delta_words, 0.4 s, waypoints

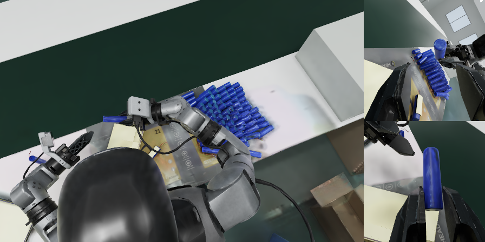R -183 627 254, -94 33 -4, -7 -10 99, 18. L -273 626 207, 64 5 77, 43 -85 -30, 47. Camera 764, -2 93 37, 100 2 0

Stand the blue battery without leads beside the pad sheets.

R left 14 up 7 near 3 tipleft 4 close 18 L right 15 up 6 away 6 tipaway 2 cw 1 tipright 4 open 4
